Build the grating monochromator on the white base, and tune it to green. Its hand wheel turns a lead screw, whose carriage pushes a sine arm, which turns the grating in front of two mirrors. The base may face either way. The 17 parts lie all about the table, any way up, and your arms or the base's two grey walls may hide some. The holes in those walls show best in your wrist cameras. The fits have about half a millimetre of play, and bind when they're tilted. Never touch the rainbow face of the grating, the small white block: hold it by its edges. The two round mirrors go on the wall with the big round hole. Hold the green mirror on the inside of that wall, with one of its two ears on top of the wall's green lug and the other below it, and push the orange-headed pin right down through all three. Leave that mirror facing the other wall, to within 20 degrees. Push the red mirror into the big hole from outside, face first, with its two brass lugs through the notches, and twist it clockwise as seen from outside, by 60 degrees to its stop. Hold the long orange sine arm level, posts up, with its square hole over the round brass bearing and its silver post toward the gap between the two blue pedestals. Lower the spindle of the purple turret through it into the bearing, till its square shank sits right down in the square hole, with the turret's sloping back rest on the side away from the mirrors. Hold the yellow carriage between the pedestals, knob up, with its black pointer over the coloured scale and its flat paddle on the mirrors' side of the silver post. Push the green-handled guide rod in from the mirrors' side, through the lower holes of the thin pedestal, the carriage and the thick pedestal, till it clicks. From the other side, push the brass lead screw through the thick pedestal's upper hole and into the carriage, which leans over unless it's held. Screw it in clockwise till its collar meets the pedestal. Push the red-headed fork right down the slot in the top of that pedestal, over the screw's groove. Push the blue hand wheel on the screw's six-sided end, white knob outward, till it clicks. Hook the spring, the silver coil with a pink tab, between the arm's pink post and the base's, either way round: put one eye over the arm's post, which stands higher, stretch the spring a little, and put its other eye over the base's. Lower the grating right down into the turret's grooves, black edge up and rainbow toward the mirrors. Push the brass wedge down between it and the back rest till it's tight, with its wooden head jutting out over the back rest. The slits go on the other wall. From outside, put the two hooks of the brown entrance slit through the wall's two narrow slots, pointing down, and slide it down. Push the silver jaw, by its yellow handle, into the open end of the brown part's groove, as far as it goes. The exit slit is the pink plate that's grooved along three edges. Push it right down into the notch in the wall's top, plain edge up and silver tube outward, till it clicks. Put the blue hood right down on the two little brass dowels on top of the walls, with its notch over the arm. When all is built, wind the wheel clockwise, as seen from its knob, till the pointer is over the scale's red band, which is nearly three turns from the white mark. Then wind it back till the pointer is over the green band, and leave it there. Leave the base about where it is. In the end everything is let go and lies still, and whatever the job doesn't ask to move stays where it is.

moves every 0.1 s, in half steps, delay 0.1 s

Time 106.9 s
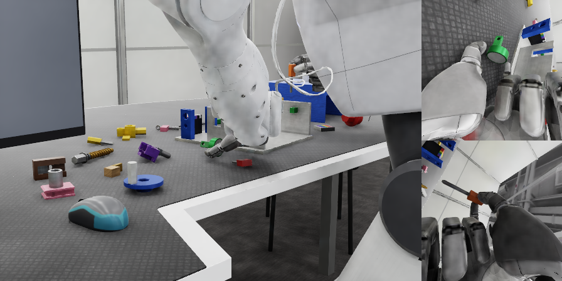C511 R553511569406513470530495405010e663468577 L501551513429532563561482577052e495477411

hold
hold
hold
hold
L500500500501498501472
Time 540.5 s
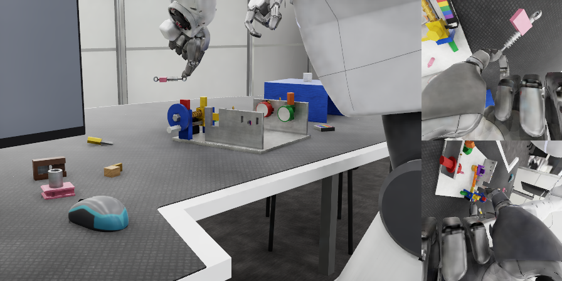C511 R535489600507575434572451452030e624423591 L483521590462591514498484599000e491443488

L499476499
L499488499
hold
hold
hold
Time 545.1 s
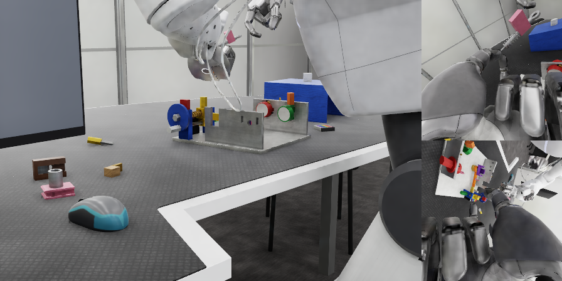C511 R535489600507575434572451452030e624423591 L499502561523475594543589513000e486476431

hold
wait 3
R493496493504494499500e490496499
R475486474514480497500e470486496
R451472448527462493500e446474488
R434464425538446490500e422464479
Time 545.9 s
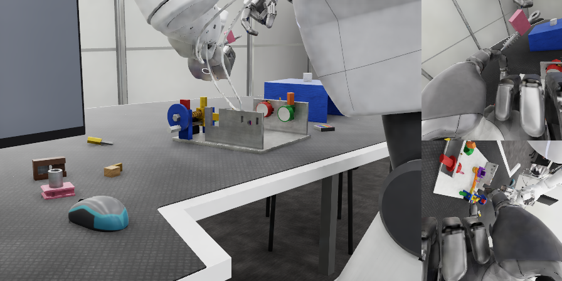C511 R531487596515580441577453456030e619421589 L499502560523475594543589513000e486476430

R425458408547436490500e408458467
R421456395552430493500e403456456
R421458387555430493500e403458445
R427462384555434496500e405464436
R437466385551440497500e418470435
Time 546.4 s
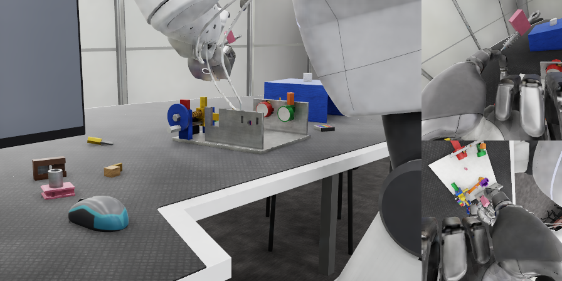C511 R513478567540592502591461488030e596411579 L499502560523475594543589513000e486476430

R448472397544448499500e432478438
R462482419533460502500e451484450
R479490450518478501500e473492470
R493496482507492501500e490498490
hold
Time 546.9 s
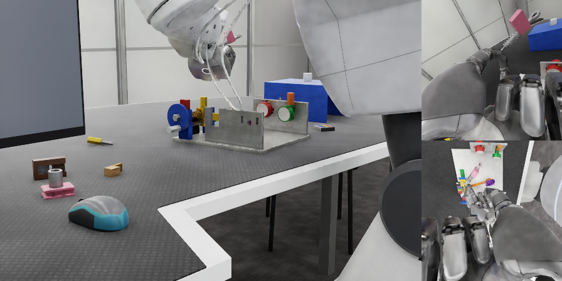C511 R504474547532585542592461509030e582406567 L499502560523475594543589513000e486476430

hold
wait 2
R507522513e504500504
R524566535e514502514
R531576540e514504517
R517538520e506504509
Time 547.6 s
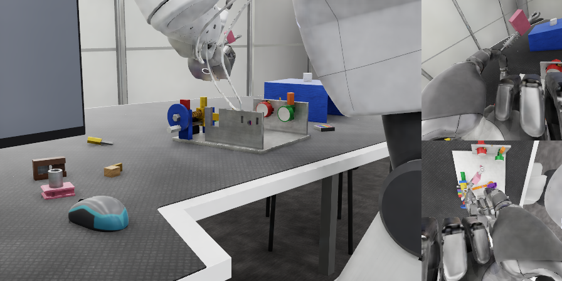C511 R507483551531585543592462509030e584406568 L499502560523475594543589513000e486476430

R504506504
hold
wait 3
R501508504499500499500
R504514507
R506516509499502499500
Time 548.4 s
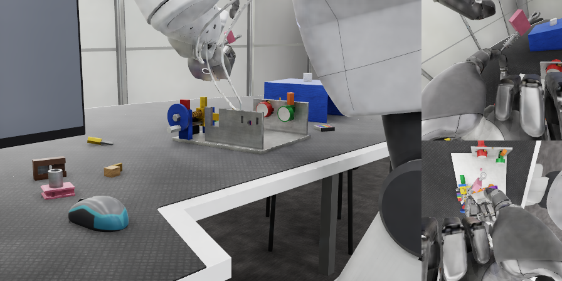C511 R508486553531585542592461509030e584407569 L499502560523475594543589513000e486476430

R504514507
R504512507499502499500
R504512507
R503510506
R503510506499500499500
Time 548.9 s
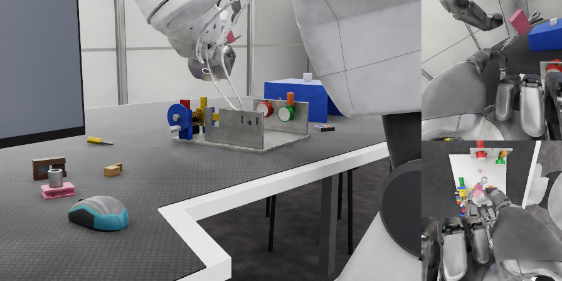C511 R510489555533585541591461509030e585408571 L499502560523475594543589513000e486476430

R503508506
R503508503
R503506503
R501506504
R501508504
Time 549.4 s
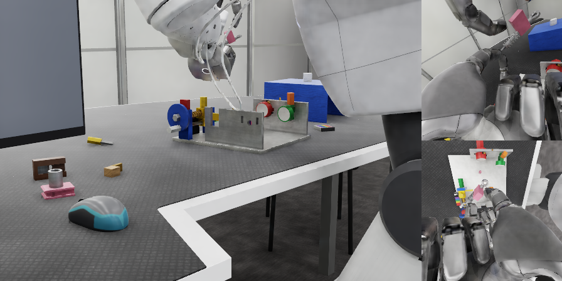C511 R510491556533585540591460509030e585409572 L499502560523475594543589513000e486476430

R503508503
R503506503
R500504503
R501506504
R503508503
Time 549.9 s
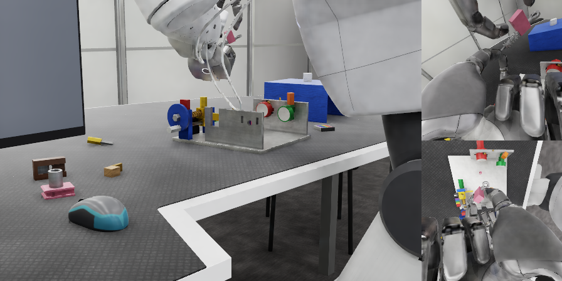C511 R511493557533585540591460509030e585409572 L499502560523475594543589513000e486476430

R503508503
R503506503
R503504503
hold
hold
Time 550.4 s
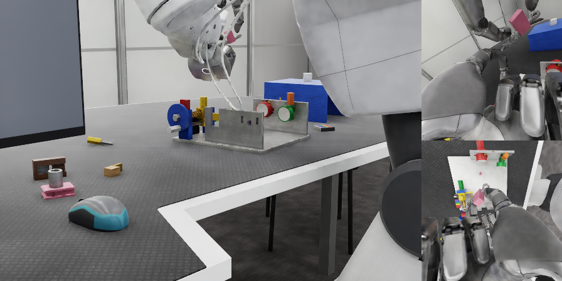C511 R511494557533585540591460509030e585410573 L499502560523475594543589513000e486476430

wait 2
R500502500499500499476
R500502500499500499476
R500500500500500500494
R500500500500500500494
R500500500500500500494
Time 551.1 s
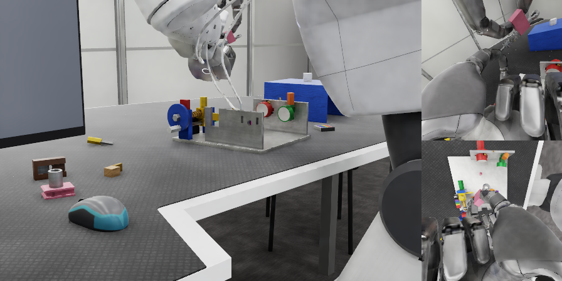C511 R511494558534585540591460509016e585410573 L499502560523475594543589513000e486476430

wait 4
L500500500500500500519
L500500500500500500519
L499500501500500500514
hold
hold
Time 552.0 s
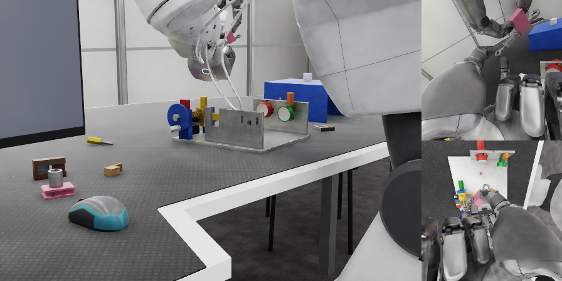C511 R511494558533585540591460509016e585410573 L499502560523475594543589513016e486476430

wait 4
L497504489
L496506476
L494510472
L496506482
L493500482500500503500
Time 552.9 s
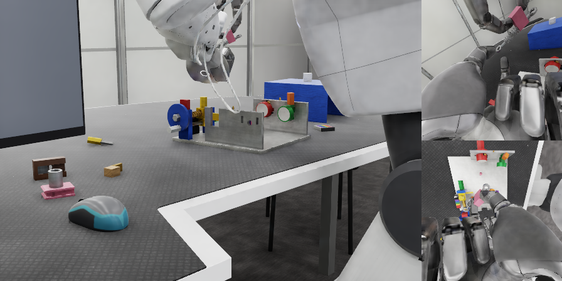C511 R511494558534585540591460509016e585410573 L498503556523475594543589513016e486475427

L490496476501500504500
L490496473503500506500
L490496473501502507500
L492498480
L493490484504502510500
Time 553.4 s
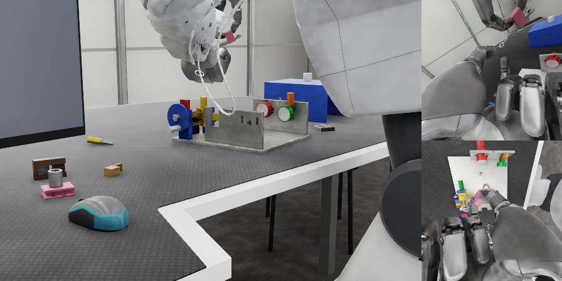C511 R511494558534585540591460509016e585410573 L496502550525475593539591514016e486471421

L492482486506504517500
L487480484506504520500
L490482487506504517500
R503512500497494500490 L489484486506504517500
R506524500494488503490 L487484484506506520500e496474487
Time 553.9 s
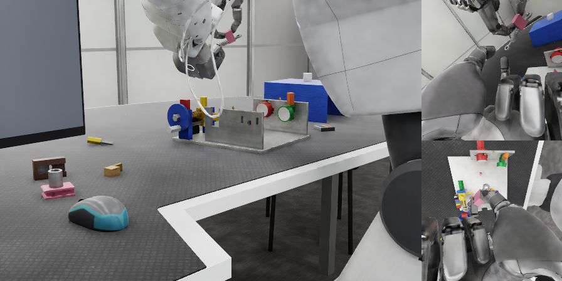C511 R511495558533585540591460510016e585410573 L494498547533475591526595517016e486468418

R507528501493486504490 L486484483507506521500e496472487
R504516501496492501490 L489488489506504514500
R504516501496492501490 L492494491504502510500
R504522501494486503490 L492494489504504513500
R507528501493484504490 L490492487504506516500
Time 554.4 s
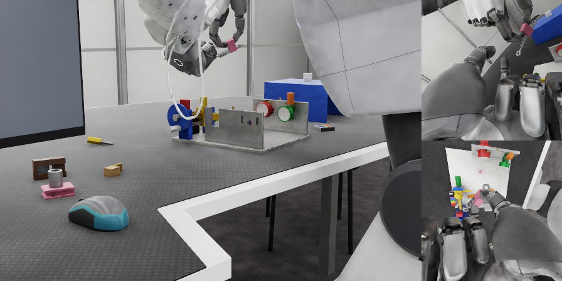C511 R513500558527588539590463521016e587413576 L492494543541475588512597522016e486463415

R507528501493486504490 L490492487504506516500
R504518501494492503490 L492494491503502511500
R504518501494490503490 L492496491503502511500
R506524500494486503490 L492496489506504514500
R507528501494486503490 L489496486506506514500
